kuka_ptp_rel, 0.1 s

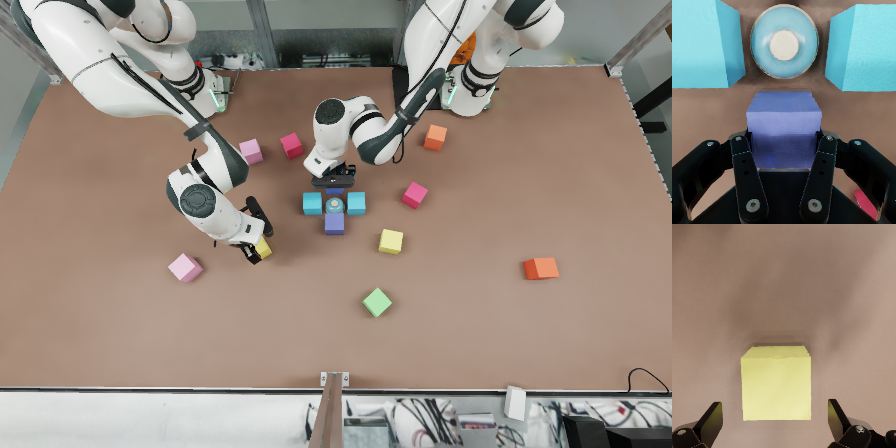R joints 1 37 26 -101 -21 134 -86, 600 -254 74, 0 0 -100, 83 55 0, 88. L joints -39 35 -18 -107 16 139 -67, 367 6 49, 0 0 -100, 2 -100 0, 55. Camera 830 28 935, -33 -2 -94, 0 100 -2

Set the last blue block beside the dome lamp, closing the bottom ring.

R: PTP_REL {A1 0.20, A2 0.15, A3 -0.41, A4 -0.67, A5 -0.04, A6 0.88, A7 0.10}
R: GRIP(88.4)
L: PTP_REL {A1 0.03, A2 0.09, A3 -0.01, A4 -0.07, A5 0.08, A6 0.12, A7 -0.05}
L: GRIP(13.9)
